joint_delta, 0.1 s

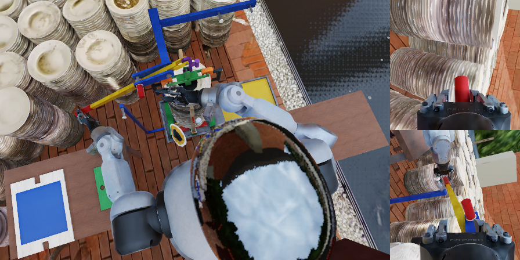R joints -47 54 -10 119 -43 8 -30, 417 96 657, 45 84 -31, 30 18 94, 48. L joints 70 -71 -37 -92 -129 -26 -6, 522 497 477, 81 47 -36, 19 36 91, 38. Camera 50 58 1474, 22 -6 -97, -28 -96 0

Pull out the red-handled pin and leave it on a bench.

R549518467494439513472501 L508499513510491504494496
